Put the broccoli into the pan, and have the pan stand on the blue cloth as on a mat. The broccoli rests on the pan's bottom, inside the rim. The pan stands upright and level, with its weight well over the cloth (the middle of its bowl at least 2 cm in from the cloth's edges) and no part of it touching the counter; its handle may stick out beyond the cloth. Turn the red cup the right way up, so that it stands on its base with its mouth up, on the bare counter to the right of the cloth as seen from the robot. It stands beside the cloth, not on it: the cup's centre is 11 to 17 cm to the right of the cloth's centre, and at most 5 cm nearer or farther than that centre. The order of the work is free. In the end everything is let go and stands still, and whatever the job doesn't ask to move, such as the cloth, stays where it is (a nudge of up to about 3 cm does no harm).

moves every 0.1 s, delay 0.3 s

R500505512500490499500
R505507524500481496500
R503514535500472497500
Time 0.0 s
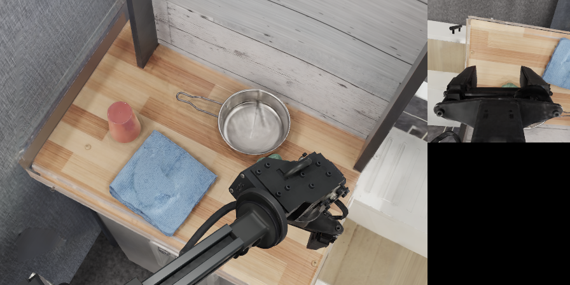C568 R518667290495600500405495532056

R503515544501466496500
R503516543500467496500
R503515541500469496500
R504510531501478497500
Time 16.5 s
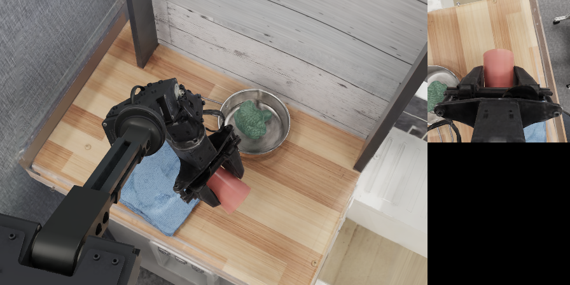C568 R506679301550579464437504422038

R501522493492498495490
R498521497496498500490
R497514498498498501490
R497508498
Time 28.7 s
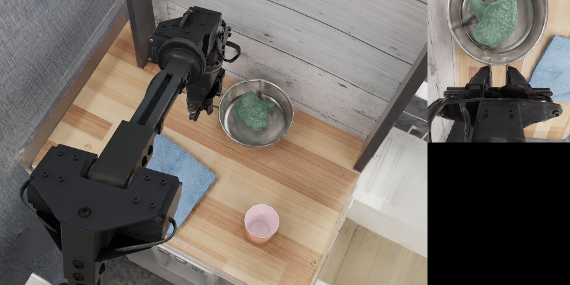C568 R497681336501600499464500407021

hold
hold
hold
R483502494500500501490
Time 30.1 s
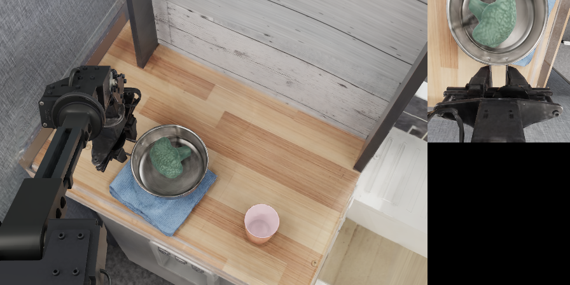C568 R468683318501600501464501407021

R496509496
R496505498
R497505498
R497505497
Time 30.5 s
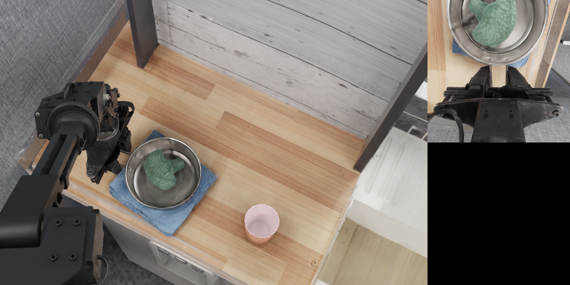C568 R467686317501600499464500407021

R497505497
R497504497
R498502498
hold
hold
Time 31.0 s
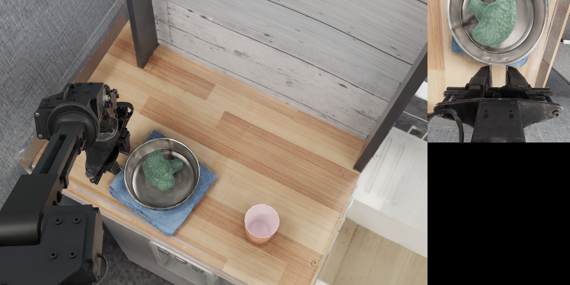C568 R466687316501600499464499407021

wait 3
R500500500501500500516
R500500500500500500516
R500499500500500500513
hold
R501484501
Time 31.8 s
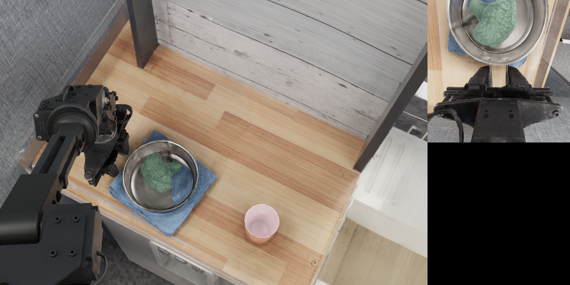C568 R466687316500600499463499407034

R502468502500499498500
R505458504502500498500
R508454506504501499500
R507465504503501499500
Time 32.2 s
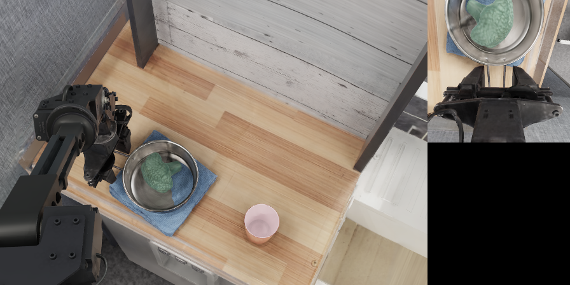C568 R466682315500600496463496407036

R505475504503500498500
R504487502
R504493503
R504496502
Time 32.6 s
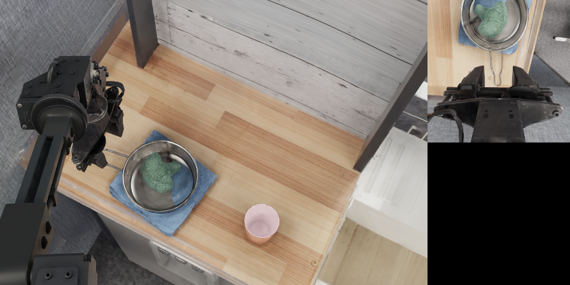C568 R466671315500600497463497407036

R504496502
R504496502
R504496503
R502496502
R501498501
